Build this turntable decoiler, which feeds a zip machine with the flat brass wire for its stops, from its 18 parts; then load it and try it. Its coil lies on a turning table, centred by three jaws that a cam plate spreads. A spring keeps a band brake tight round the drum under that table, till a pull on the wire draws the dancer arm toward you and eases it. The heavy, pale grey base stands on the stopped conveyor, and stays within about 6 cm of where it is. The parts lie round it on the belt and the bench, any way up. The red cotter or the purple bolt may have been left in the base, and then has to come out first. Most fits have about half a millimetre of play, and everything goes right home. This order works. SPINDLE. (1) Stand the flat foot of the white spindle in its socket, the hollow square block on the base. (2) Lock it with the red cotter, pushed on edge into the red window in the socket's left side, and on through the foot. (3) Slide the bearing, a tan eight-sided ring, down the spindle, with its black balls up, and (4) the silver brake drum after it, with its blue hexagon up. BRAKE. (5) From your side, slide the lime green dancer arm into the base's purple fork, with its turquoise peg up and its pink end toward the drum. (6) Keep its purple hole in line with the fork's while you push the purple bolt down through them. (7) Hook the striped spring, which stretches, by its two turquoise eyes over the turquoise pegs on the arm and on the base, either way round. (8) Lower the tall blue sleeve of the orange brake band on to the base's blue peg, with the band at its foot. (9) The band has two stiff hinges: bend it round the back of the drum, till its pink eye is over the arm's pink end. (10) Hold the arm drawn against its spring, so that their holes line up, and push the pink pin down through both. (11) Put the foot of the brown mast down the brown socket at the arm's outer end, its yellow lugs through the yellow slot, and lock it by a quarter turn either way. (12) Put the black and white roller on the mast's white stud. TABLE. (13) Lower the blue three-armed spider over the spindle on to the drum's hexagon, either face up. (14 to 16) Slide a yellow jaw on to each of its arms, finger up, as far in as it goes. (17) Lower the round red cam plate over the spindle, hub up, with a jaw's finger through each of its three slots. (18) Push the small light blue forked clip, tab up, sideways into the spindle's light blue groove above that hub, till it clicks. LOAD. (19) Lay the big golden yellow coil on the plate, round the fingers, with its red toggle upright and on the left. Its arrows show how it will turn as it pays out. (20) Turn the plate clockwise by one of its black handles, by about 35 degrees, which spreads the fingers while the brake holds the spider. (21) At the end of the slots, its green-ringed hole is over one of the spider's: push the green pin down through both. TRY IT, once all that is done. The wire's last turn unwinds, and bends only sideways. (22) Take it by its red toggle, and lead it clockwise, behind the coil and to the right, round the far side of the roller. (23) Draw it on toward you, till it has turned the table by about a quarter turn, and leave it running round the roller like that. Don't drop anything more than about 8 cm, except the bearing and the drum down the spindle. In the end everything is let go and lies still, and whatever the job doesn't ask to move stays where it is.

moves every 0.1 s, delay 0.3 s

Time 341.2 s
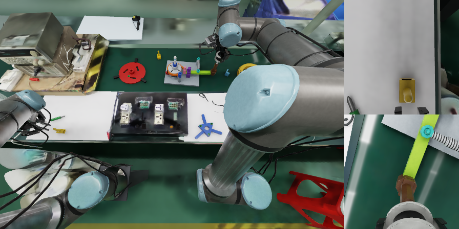C568 R570649400523597508467500594054 L334670299500600500497500400020

R500509500
R500509500
R501508500
R501507500
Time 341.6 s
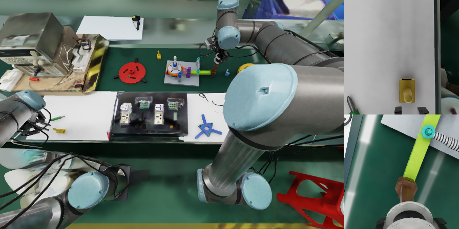C568 R570652400523597508467500594054 L334670299500600500497500400020

R501506500
R501505500
R501505500
R501504500
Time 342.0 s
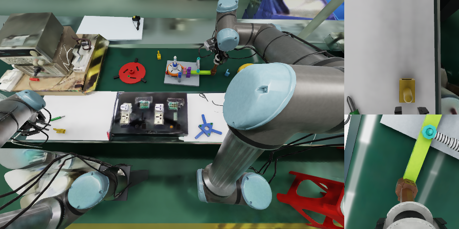C568 R570654400523597508467500594054 L334670299500600500497500400020

R500504500
R500504500
R500504500
R500504500
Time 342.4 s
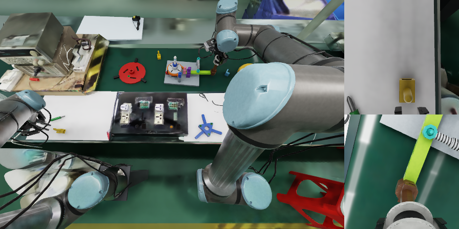C568 R570655400523597508467500594054 L334670299500600500497500400020

R500504500
R501504500
R501504500
R501504500
